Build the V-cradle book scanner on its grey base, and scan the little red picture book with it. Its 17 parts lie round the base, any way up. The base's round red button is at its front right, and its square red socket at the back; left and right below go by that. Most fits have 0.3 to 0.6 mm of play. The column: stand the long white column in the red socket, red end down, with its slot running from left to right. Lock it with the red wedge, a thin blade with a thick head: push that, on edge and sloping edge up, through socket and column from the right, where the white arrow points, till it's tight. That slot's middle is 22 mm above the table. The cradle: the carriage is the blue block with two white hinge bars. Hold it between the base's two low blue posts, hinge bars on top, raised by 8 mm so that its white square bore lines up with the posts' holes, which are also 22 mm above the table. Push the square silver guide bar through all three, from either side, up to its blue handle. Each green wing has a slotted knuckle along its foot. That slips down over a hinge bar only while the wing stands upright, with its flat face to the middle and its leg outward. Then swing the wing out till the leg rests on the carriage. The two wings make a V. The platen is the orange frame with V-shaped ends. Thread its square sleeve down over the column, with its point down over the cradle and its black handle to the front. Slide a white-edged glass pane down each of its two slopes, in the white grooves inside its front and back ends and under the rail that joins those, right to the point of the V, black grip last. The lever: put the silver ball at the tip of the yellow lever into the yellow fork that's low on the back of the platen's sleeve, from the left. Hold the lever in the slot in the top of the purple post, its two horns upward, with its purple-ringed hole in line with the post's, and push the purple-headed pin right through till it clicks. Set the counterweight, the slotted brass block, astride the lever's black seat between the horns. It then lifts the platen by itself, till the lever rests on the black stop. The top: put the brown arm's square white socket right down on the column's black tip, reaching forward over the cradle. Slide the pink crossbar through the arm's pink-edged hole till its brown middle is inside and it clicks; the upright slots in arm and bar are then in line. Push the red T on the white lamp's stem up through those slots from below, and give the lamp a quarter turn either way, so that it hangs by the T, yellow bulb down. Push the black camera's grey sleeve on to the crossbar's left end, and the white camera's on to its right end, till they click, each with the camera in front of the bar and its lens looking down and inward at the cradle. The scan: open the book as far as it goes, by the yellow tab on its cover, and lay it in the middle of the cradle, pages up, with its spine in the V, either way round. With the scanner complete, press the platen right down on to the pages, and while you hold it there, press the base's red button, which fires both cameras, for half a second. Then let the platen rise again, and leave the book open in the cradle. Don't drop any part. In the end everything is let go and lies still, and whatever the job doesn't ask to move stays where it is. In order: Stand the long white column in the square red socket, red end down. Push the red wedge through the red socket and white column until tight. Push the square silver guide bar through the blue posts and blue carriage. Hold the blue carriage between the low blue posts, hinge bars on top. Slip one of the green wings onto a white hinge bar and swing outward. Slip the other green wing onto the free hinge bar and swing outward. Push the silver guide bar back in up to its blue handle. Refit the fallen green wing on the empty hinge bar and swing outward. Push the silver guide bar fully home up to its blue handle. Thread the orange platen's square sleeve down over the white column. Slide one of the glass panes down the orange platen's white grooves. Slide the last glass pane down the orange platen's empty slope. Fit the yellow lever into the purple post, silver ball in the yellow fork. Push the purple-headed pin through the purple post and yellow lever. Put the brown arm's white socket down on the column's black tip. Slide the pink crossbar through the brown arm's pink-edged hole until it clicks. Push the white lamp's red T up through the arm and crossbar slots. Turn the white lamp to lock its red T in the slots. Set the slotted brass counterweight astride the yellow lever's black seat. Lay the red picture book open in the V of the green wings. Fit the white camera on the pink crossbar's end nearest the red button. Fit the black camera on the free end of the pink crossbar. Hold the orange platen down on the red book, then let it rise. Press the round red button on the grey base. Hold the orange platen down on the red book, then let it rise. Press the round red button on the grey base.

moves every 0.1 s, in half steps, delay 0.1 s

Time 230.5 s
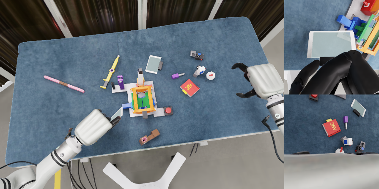C568 R587645321449582524479461590086e625571249 L476666288552584516569447549043e402599237

L495486526482492471490
L497486524482492471490
L497486524482492471490
L497486522480492471490
L495488524480492471490
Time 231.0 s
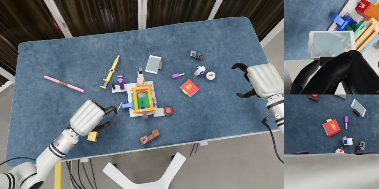C568 R587645321449582524479461590086e625571249 L475662293575566504547442567043e404601238

L495488522480492471490
L497490522479492473490
L497490522479492473490
L497490522479492473490
L497490520477492473490
